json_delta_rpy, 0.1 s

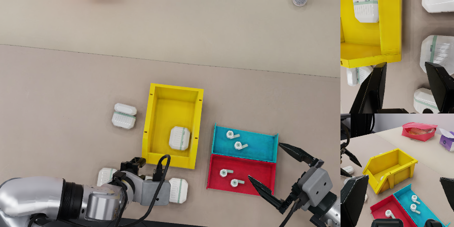R 281 -145 200, 55 81 -22, 82 -57 -1, 81. L 251 98 57, 50 -23 -84, -86 -2 -50, 44. Camera 107 15 1005, 29 4 -96, 15 -99 0

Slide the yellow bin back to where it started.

{"right": {"grip": 1.00}, "left": {"position": {"x": 2.1, "y": -4.9, "z": 0.3}, "rotation": {"roll": -0.7, "pitch": -1.5, "yaw": -0.5}, "grip": 0.53}}
